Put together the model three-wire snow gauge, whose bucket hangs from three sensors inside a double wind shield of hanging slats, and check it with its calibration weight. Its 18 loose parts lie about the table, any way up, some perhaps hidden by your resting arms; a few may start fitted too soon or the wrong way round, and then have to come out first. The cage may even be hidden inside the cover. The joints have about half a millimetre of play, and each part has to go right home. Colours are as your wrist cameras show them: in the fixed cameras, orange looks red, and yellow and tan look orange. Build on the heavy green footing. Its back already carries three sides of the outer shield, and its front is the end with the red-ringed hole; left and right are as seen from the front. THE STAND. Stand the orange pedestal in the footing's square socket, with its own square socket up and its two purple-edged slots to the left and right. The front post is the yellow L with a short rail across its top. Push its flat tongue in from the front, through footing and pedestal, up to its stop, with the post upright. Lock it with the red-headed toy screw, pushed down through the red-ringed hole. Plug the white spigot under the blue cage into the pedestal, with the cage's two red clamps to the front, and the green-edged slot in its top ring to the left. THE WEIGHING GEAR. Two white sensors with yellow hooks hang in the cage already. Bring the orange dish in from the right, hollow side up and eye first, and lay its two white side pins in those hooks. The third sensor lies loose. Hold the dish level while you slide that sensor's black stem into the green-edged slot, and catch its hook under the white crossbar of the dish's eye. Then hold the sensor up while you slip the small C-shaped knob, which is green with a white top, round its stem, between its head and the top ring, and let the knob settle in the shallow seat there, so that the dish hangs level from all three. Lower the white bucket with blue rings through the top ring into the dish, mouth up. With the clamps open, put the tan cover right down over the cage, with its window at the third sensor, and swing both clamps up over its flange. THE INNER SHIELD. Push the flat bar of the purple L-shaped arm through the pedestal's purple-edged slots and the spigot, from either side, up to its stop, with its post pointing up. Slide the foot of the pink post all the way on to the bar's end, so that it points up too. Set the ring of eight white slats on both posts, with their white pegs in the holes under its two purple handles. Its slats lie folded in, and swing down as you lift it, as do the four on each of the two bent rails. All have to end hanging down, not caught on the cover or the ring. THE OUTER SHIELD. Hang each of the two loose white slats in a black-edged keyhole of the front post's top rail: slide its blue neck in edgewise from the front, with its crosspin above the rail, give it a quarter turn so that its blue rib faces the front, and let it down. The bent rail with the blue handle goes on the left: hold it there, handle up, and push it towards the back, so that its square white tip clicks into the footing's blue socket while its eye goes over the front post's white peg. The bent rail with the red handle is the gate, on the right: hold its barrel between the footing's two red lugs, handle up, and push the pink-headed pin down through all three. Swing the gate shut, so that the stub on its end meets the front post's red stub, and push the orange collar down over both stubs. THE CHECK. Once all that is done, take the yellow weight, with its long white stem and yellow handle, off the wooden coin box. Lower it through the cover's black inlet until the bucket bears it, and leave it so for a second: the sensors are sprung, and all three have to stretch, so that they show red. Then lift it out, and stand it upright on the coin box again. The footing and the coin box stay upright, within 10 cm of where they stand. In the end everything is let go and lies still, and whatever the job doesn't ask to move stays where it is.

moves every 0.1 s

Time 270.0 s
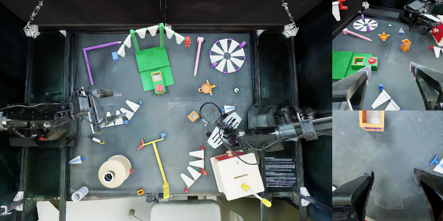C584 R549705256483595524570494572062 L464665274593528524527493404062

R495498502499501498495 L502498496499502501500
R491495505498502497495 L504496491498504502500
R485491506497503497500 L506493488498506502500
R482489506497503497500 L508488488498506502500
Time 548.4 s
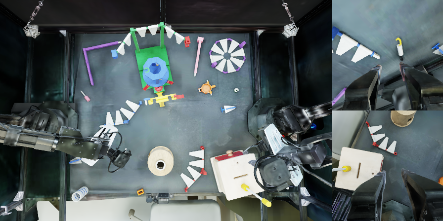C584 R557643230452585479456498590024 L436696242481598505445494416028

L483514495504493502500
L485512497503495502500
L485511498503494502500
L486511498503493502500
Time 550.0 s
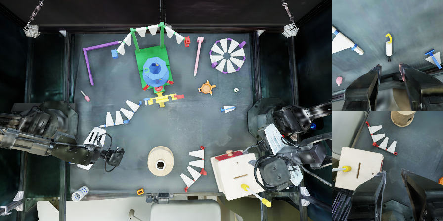C584 R557643230452585479456498590024 L427702239478597509461500408028

L497504501
L499502501
hold
hold
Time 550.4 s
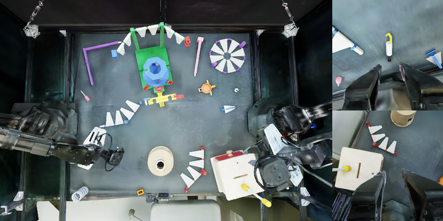C584 R557643230452585479456498590024 L427702239478597510461500408028

hold
L497510501
L495517502
L495520502
L497515501
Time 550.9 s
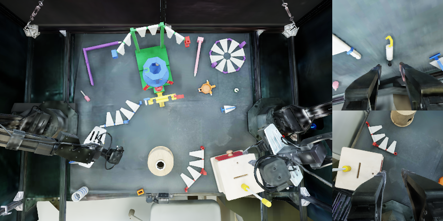C584 R557643230452585479456498590024 L425708239477597510461500408028

L497512501
L497511501
L498510501
L499507501
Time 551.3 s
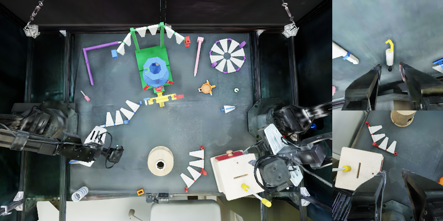C584 R557643230452585479456498590024 L424711240477597510461500408028

L499506501
L498507501
L498508501
L498507501
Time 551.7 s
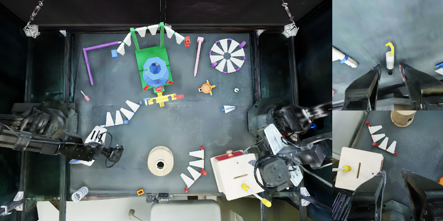C584 R557643230452585479456498590024 L424714240477597510461500408028

L499504500
L500502500
hold
hold
hold
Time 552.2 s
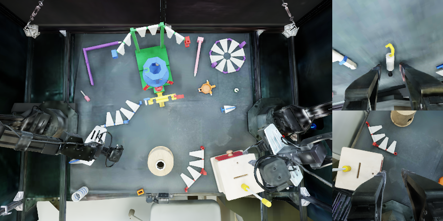C584 R557643230452585479456498590024 L424715240477597510461500408028

L500500500499500500471
L500500500499500500471
L500500500500500500485
L500500500500500500490
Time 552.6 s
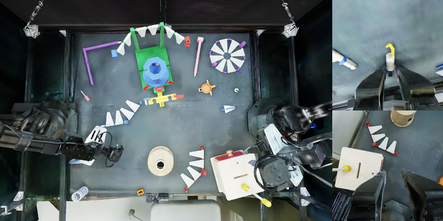C584 R557643230452585479456498590024 L424715240477597510461500408011

L500500500499500500490
L500500500499500500490
hold
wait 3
R494501503502501501500 L501495500
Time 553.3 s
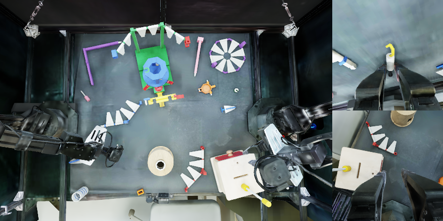C584 R557643230452585479456498590024 L424715240477597509461499408011

R488501505504502502500 L501491500
R484502507506503502500 L501487500
R483500507506503503500 L502485500
R483498507506503504500 L504484499
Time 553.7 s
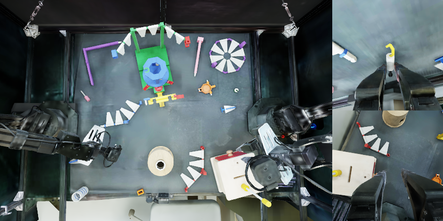C584 R553645232451586485458491590024 L422712241476597509461499408011

R483498506505503504500 L506484499
R488497503504502504500 L506488498
R488496503504502504500 L509489499500501497490
R486495503504502504500 L512489499499502495490
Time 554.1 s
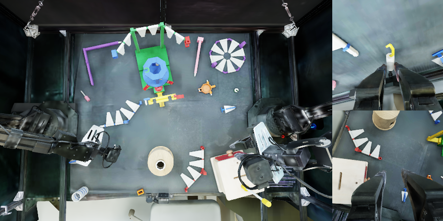C584 R548646235447585494463483591024 L423708241477597510460499408011

R484495503505501504500 L515488499499503494490
R483496503505501504500 L516488500499504494490
R483496504506501505500 L516488500499504494490
R483495504506502505500 L516487500499503493490
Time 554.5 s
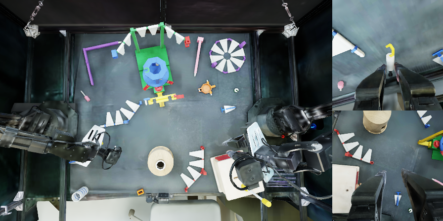C584 R542646237444583501465475591024 L426705241482598510456501410011

R483495503506501505500 L517489500499503493490
R482494502506500506500 L519491500499504493490
R482495502506500506500 L519493499499505492490
R483494501506500506500 L520493499499504492490
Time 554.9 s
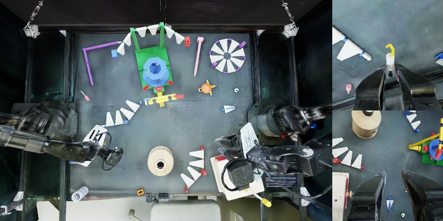C584 R536646239440580508468467589024 L430703241489599510452503412011

R483493501505501506500 L520493499499505492490
R484493501505501505500 L519493499499505492490
R483493500505500505500 L520492499499504492490
R483493499506499506500 L520491499499504491490
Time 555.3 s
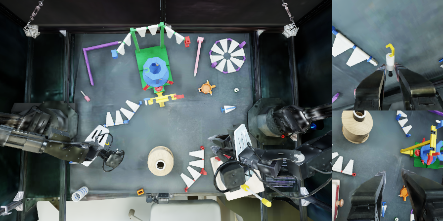C584 R531646240438577514471460587024 L434702241496599510448506415011

R482493499506499506500 L520491500499504491490
R482492499506499506500 L520491499499505492490
R482491499506499507500 L520491500500505492490
R485491498505499506500 L519491499500504492490
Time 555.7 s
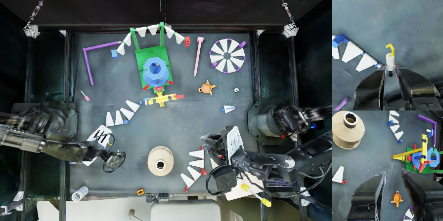C584 R525646241433571521473451583024 L439701242504599510443510418011

R485492497505498506500 L519490499499504492490
R484492496506498506500 L520489498499505492490
R482491496506498506500 L520489499499505491490
R482490496506498507500 L521489499500505491490
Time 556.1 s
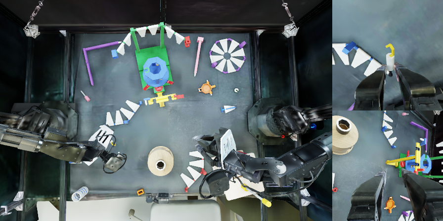C584 R520646241430567525474444579024 L442699242511599509440514421011

R482490496506498507500 L521488499500504491490
R486491495504498506500 L518489499500504493490
R486491494504498506500 L518488498499504492490
R484490493505497506500 L519487498500504492490
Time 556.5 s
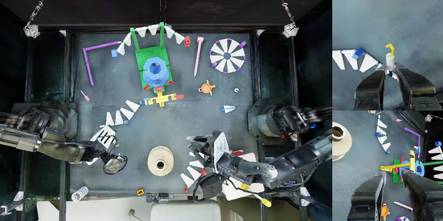C584 R514645241426561528476437574024 L447697242519598509437519425011

R483490492506497506500 L520486498500505491490
R483490492506497507500 L520486498500505491490
R483490492506496507500 L521485498499505491490
R487490493504497506500 L518487498499504492490
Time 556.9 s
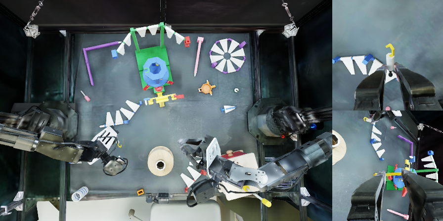C584 R508645239423555531477430567024 L451695242527596508434524429011

R488490492504497506500 L518486499500504492490
R487490491505496506500 L518485499500504492490
R485491489505495506500 L519484498500504491490
R484490488505496506500 L519484498500504491490
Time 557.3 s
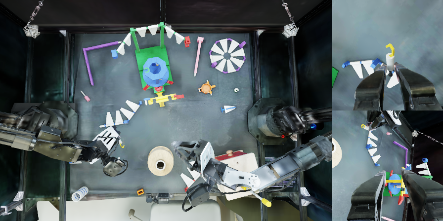C584 R503645238419550531477425562024 L454692242533594507432529433011

R484490488505496507500 L520483497500505491490
R488490489504496506500 L517485497500504492490
R489490489504496506496 L516484498500504492490
R488491488504495506500 L517483498500504492490
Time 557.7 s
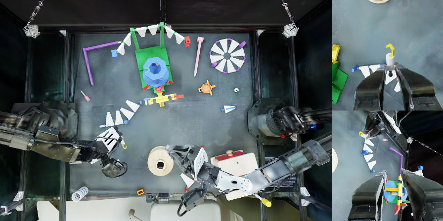C584 R498646235416545531478420556022 L458690241540592506430534437011

R488491486505494506500 L518482498500504491490
R487491486505495506500 L519482498500504491490
R487491485505495506500 L519481497501505491490
R489491487503496505500 L516483497500504492490
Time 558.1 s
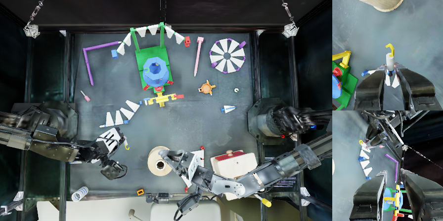C584 R494646232413540530478416549021 L461687241546589505430540441011

R490491486503495505500 L516482497500504492490
R490491485503495505500 L516481497500504492490
R489492483504494505500 L516480498501504491490
R490492483504494505500 L517480498501504491490
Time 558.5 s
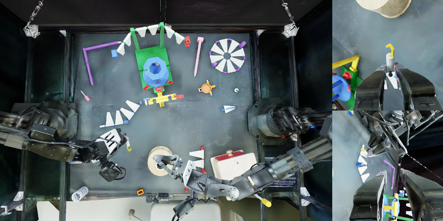C584 R490648228410536527478412542021 L465683241552585503429546446011

R489491483504494506500 L517480497500505491490
R491491485503495505500 L515481497500504492490
R495489488501496504500 L516479497500504491490
R499488492500498504500 L516477496501505490490
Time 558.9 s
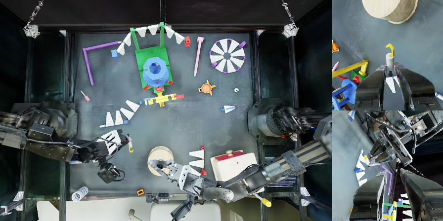C584 R487649225408532524478410537021 L468679240558581502430552451011

R501488494499499504500 L517476496501505490490
R501488495499499503500 L517476496501505490490
R502489495499499503500 L515477496501505491490
R502488495499499503500 L515477497501505491490
